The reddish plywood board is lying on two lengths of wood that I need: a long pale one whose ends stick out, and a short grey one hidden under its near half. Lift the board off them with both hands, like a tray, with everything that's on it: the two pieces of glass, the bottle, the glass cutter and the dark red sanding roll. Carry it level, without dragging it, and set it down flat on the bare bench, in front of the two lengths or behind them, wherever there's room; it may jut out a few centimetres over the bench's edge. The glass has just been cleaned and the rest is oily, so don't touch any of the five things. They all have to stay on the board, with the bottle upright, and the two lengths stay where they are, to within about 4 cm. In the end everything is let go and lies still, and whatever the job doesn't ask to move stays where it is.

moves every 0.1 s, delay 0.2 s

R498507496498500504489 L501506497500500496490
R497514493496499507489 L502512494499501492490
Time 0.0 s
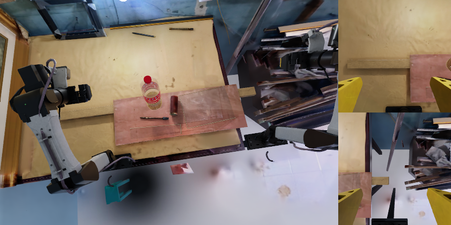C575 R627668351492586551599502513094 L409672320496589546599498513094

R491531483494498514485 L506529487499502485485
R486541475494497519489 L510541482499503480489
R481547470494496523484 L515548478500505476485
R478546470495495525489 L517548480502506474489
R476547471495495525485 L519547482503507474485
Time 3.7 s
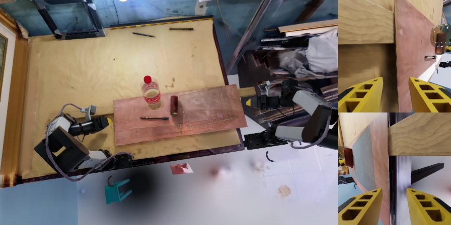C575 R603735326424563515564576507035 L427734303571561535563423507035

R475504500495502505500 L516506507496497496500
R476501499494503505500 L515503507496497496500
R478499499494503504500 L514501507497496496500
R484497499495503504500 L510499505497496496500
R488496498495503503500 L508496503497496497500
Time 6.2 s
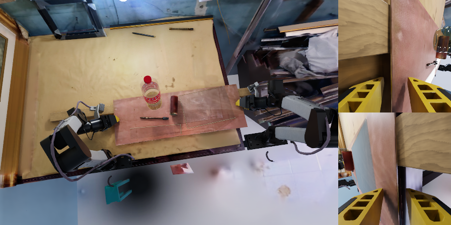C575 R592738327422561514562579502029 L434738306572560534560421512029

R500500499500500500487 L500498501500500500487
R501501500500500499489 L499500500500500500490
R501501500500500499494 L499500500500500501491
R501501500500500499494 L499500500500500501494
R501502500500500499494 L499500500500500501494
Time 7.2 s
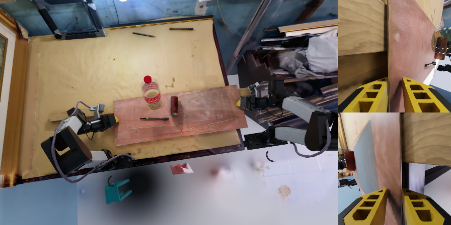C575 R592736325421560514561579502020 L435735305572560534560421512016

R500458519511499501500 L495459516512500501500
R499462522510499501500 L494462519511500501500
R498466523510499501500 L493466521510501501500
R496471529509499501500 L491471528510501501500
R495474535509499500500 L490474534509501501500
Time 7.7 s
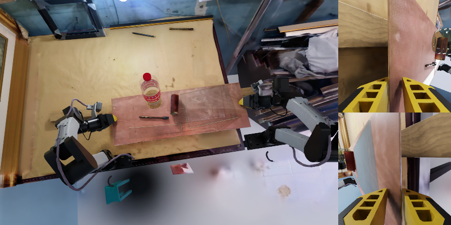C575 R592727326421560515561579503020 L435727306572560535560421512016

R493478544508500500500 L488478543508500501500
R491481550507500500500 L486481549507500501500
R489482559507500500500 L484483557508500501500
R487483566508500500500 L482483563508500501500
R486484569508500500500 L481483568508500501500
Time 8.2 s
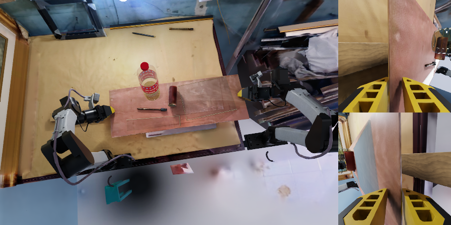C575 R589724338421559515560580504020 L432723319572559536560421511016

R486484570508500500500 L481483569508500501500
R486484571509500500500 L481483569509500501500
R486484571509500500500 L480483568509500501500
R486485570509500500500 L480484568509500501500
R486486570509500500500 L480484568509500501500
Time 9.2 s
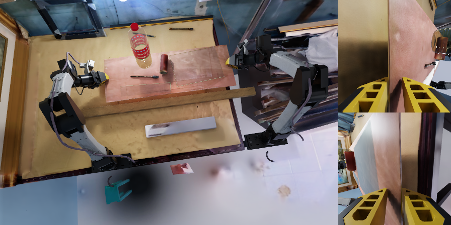C575 R578726382421559517560580506020 L421726363572558537560420508016

R497500528507500500500 L490495525507500501500
R498501522507499500500 L492496519507500502500
R499501519508499500500 L493496516508500502500
R499501518508500500500 L493496515508500502500
R500502516507500500500 L494498513507500501500
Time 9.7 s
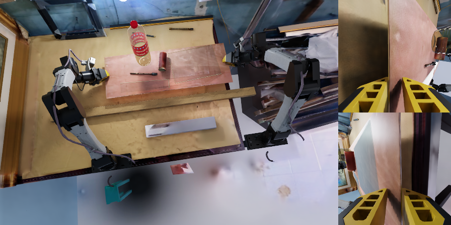C575 R577733387421559516560580505020 L420732367572559537560420510016

R501505512506500499500 L495501509505500501500
R501506509505500499500 L495503507504500501500
R501507508504499499500 L496503505504501501500
R502507507503499499500 L496504504503501500500
R502508506503499499500 L496504503503501500500
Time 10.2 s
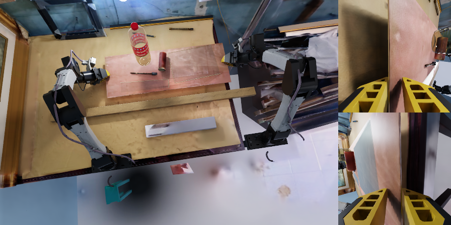C575 R576736388421558517560580506020 L420735369572558538560421508016

R502507506504499499500 L497503503504501501500
R502506506504499499500 L497501503504501501500
R502506505504500499500 L497501503503501501500
R502506505503500499500 L497502503503501501500
R502509503 L497504502
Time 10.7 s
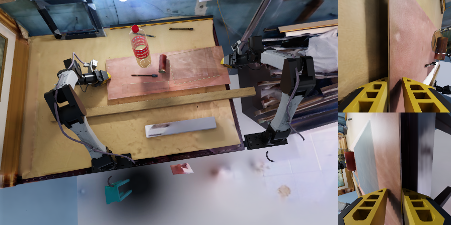C575 R576740388421559516560580505020 L420739368572559537560421510016

R503511502 L497506501502501500500
R503514501500499498500 L497508500
R503514500 L497509500
R503513501 L498509500
R503513501 L498508500
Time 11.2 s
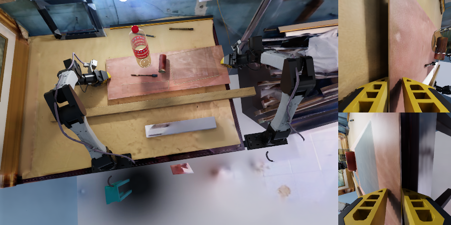C575 R576740388420558517559580506019 L420739368572558537559420509016

R503513501 L498508500
R503513501 L497509500
R503513501 L497509500
R503513501 L497508500
R502512501 L498508500
R502512500500500497500 L498509500
R502512501500500496500 L498509500
R502512500500500496500 L497509500
R502512501501500496500 L497509500
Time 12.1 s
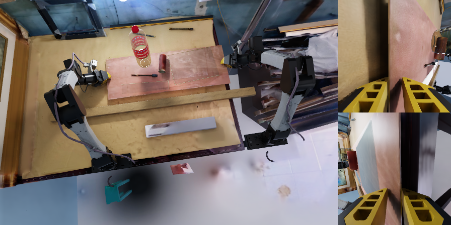C575 R576740388419556516558581506019 L420739368572558537559420509016

R502512500500500496500 L497509500
R502512500500500496500 L497509500
R502512500500500496500 L497509500
R502512501500500496500 L498508500
R502512501501500496500 L498508500
R502512500500501496500 L498509500
R502512500500501496500 L498509500500501503500
R502512500500501496500 L498509500500501503500
R502512500500501496500 L499507500499501506514
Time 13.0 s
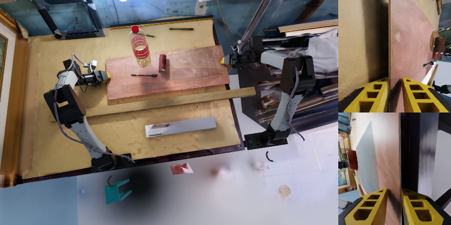C575 R576740388419556516558582506019 L420739368574556538558419509015

R502512500500501496500 L500505500499501509513
R502512500500501496500 L495507499498500515509
R502512500500501496500 L490512498496500520500
R502512500500501496500 L484511496495500522500
R502512500500501496500 L479510495495499522500
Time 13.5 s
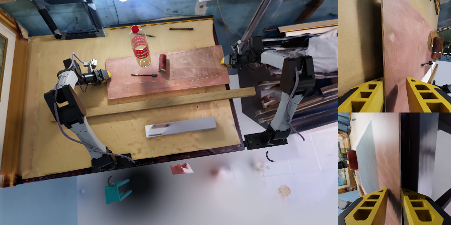C575 R576740388419556516558582506019 L420738369572558538561421507027

R502512500500501496504 L471506494495499519500
R502512500500501496500 L466501493495499517500
R501511500501501493514 L460492494497498514500
R500509500501501490510 L459483496499498510500
R504512500501501485506 L464470500501499506520
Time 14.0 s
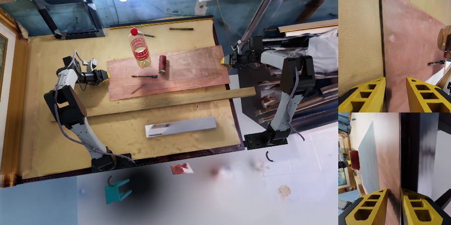C575 R576739388418556516557582507021 L414740367562571534573432509027

R509515501502502480500 L470462503502499505520
R515515502502502479500 L476461503502499504540
R521514502503503478500 L480462502501499504540
R528509504503503481500 L483467502501499503531
R534505505502504484500 L485473502501499503513
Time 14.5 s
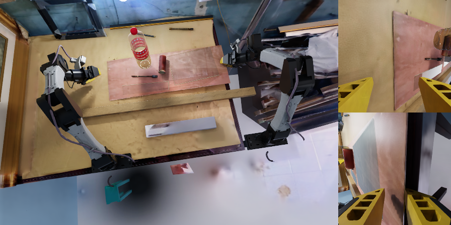C575 R577740389426566515567573511027 L405726366559573534575434509086

R537496505501504488500 L488488501500499503500
R540487506501505491500 L491501501
R532466512504504498519 L493504500
R525449515506502501519 L494502499498498501500
R518439516508502503540 L494499499499497501500
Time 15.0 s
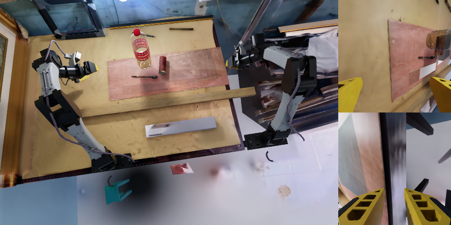C575 R588743386438578512578562506036 L403723366559573534576435508093

R514434517509502504540 L494499499499497501500
R509436515510502504532 L495499497498497501500
R507441514510502505514 L496499496497497501500
R504456511509502505505 L496499496497497500500
R503469509507503505500 L496498496497497500500
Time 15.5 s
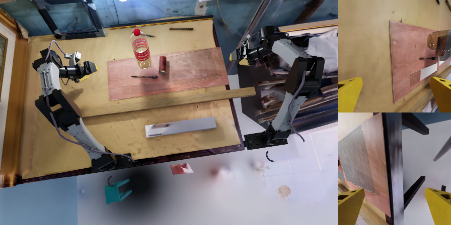C575 R594732389439578512579560508093 L402723367559573535576436507093

R502472507506503505500 L495498496497497501500
R502472506505503505500 L496498496497497501500
R502472506505503505500 L495498496497497501500
R502472506505503505500 L495498496497497501500
R502472506505504505500 L496498496497497501500
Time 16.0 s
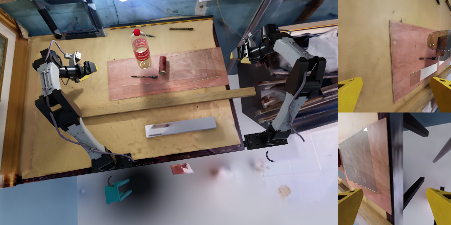C575 R594732389439578512579560509093 L402723367559573535576436507093

R501472506505504505500 L496498496497497500500
R501472506505504505500 L495498496497497500500
R502472506505504505500 L496498496497497500500
R502472506505504505500 L496498496497497501500
R501472506505504505500 L496498496497497501500
R501472506505504505500 L496498496497497500500
R502472506505504505500 L496498496497497500500
R502472506505504505500 L496498496497497501500
R500500500500500500500 L500500500500500500500
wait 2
R500494501
R499491501500502503500
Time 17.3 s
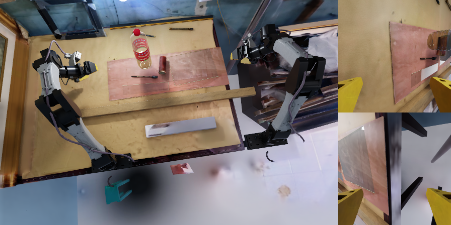C575 R595734389441580511581558510093 L402723367558573536577436505093

R499490501500502503500
R499490501500502503500
R498491501500502503500
R498490501500502503500
R498490501500502503500
R499490502500502503500
R499491501500502503500
R499490502501502503500
R498490501500502503500
R498491501500502503500
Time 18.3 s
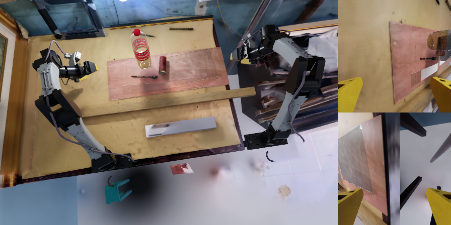C575 R595734389441580511581558510093 L402723367558573536576436506093

R498491501500502503500
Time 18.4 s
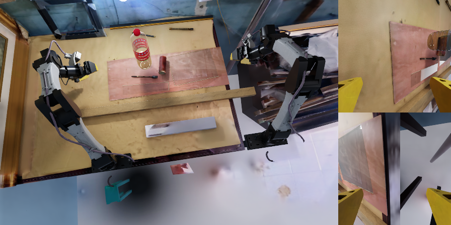C575 R595734389441580511581558510093 L402723367558573536576436506093

done
